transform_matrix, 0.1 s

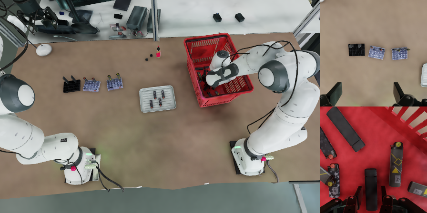R 483 -361 22, -1 0 -100, -67 -74 1, 37. L 556 552 531, -1 -1 -100, 10 -99 1, 88. Camera -175 15 1166, 41 -1 -91, -5 -100 -1
right matrix: 0.742 -0.670 -0.010 0.483 -0.670 -0.742 -0.001 -0.361 -0.007 0.007 -1.000 0.022; gripper: 0.037
left matrix: 0.994 0.104 -0.010 0.556 0.104 -0.994 -0.012 0.552 -0.011 0.011 -1.000 0.531; gripper: 0.088

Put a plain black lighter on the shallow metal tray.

right matrix: 0.742 -0.671 -0.004 0.484 -0.671 -0.742 0.004 -0.360 -0.006 0.000 -1.000 0.017; gripper: 0.034
